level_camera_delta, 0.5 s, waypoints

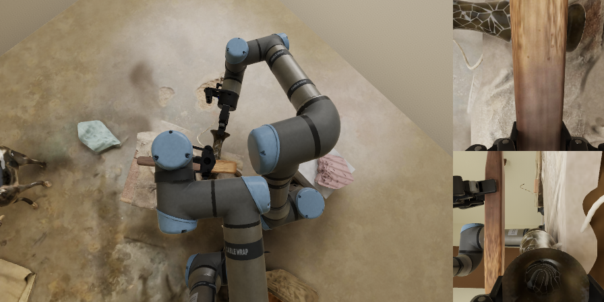R -25 777 184, -22 1 -98, -4 100 2, 78. L -155 694 73, -17 98 2, -9 0 -100, 41. Camera 1059, 0 99 16, 100 0 0

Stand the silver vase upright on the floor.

R500500500500500500459 L500539500499500499460
